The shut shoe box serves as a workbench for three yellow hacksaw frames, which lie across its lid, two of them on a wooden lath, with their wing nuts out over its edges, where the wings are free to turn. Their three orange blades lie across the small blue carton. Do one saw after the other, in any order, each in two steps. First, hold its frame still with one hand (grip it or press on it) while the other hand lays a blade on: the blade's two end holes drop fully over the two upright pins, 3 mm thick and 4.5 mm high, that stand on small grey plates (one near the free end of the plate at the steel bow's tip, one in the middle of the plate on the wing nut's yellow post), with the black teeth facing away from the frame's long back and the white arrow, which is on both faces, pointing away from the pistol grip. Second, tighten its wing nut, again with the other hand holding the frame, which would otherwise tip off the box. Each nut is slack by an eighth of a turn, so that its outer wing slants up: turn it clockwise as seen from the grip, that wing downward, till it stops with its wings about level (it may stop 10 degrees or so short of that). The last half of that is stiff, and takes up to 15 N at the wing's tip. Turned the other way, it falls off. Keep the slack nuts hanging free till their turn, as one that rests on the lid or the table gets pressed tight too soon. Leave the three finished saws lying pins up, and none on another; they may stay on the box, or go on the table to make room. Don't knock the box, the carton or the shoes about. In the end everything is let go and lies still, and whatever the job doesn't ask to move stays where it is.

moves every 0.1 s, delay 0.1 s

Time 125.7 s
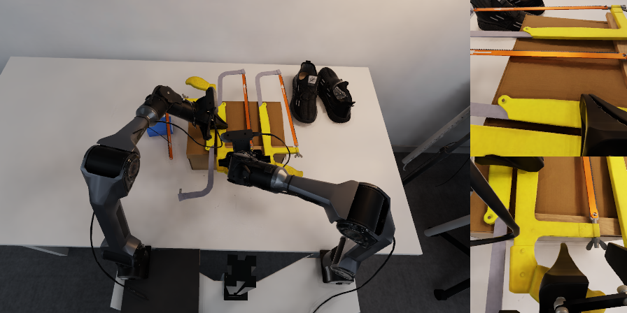C563 R513688345510583555599487502049 L498687373575566506509500400000

R507515499497501495500
R508515499497501495500
R508515499497502495500
R507515499497502495500
R507515499497502495500
R508515499497501495500
R508515499497501495500
R507515499497501496500
R508513500498501496500
R510512501498501497500
R511511501498501498500
R512509502
R513508503498501499500
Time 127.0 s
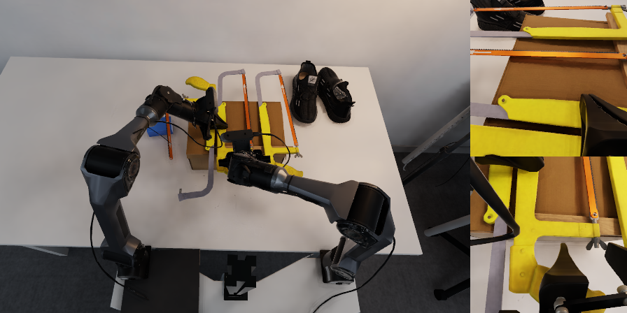C563 R513688345510583555599487502049 L498687373575566506509500400000

R515507504499502499500
R514507504
R513507503499502498500
R512507503499502498500
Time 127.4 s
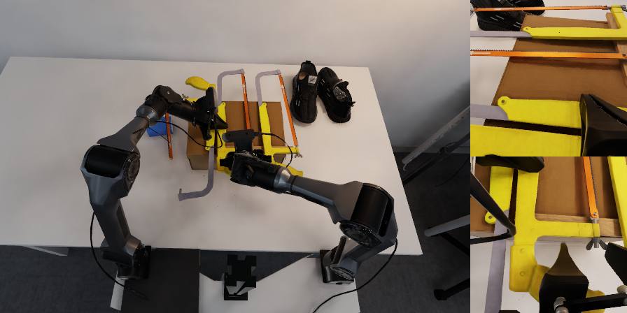C563 R514688345507583555599489503049 L498687373575566506509500400000

R513507503499503497500
R512506503499503497500
R512504503499503497500
R512502503499503497500
R512501503499503497500
R512501503499503497500
R512501504499503497500
R512501504499503497500
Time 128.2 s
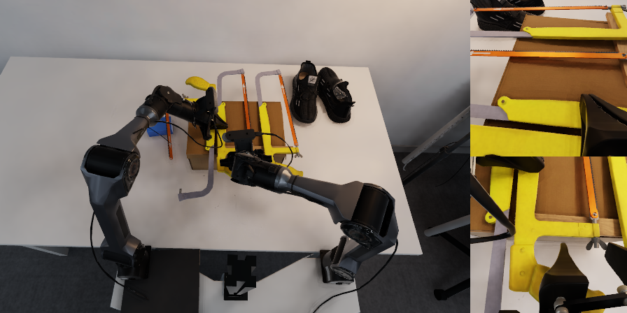C563 R514688345507583555599489504049 L498687373575566507509500400000

R512501503499503497500
R512501503499503497500
R512502503499503497500
R512501504499503497500
R512501503499503497500
R512502503499503497500
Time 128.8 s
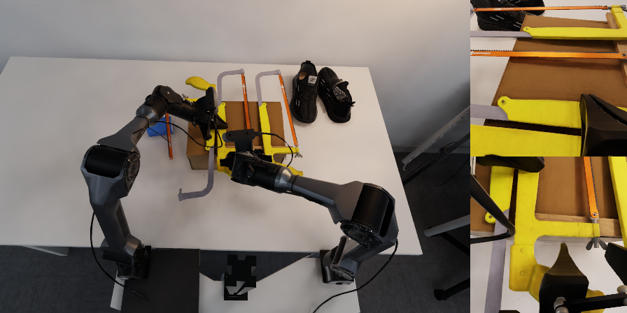C563 R514688345507583555599489504049 L498687373575566507509500400000

R512501503499503497500
R512501503499503497500
R512502504499503497500
R512501504499503497500
R512499504499503497500
R512497504500503498500
R511496505500502498500
R511494505500502498500
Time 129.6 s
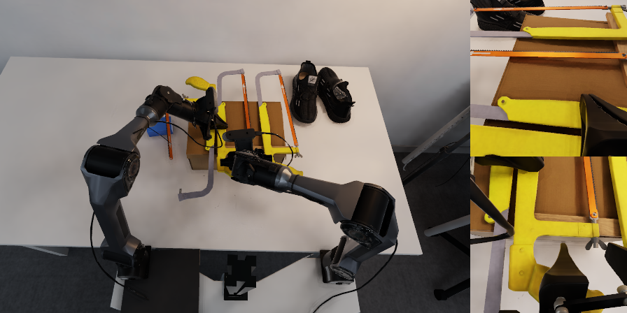C563 R514687345507584555599489504049 L498687373575566507509500400000

R510493505500502498500
R509492505500502498500
R506491503
R503490502
